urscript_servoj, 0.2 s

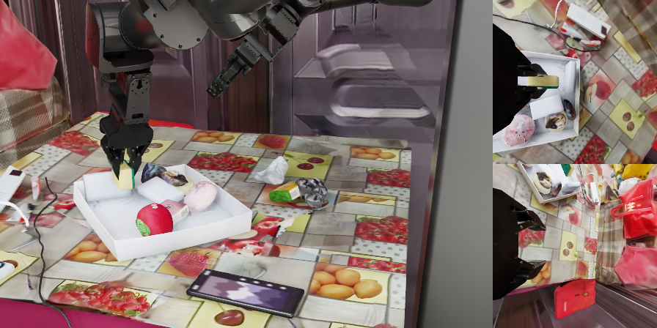R joints 10 -55 22 -118 -67 34 -33, 416 -271 163, 67 9 -74, 14 -99 0, 66. L joints -46 27 -70 -77 53 62 0, 480 100 86, 22 -23 -95, -73 -68 0, 19. Camera -21 1116 510, 23 -91 -35, -97 -25 1
servoj([0.1722, -0.9567, 0.3889, -2.0583, -1.1740, 0.5910, -0.5674]) # right
rq_move(99) # right
servoj([-0.8110, 0.4740, -1.2220, -1.3410, 0.9250, 1.0802, -0.0057]) # left
rq_move(210) # left

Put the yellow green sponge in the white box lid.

rq_move(96) # right
servoj([-0.8135, 0.4347, -1.2844, -1.2362, 0.8631, 0.9968, -0.0797]) # left
rq_move(255) # left
